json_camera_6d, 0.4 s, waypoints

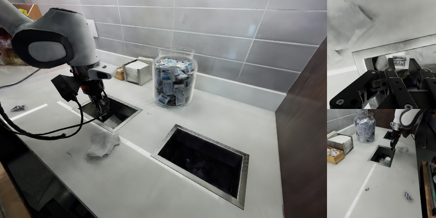R -252 23 548, -2 79 61, -69 -45 56, 28. Camera 399, 3 -80 -60
{"arm": {"position": [-0.252, 0.023, 0.548], "rotation": [-0.720, 0.415, -0.557, -0.694, -0.449, 0.563], "gripper": 0.028}}

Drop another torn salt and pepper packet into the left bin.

{"arm": {"position": [-0.255, 0.013, 0.541], "rotation": [-0.738, 0.392, -0.550, -0.675, -0.460, 0.578], "gripper": 0.000}}
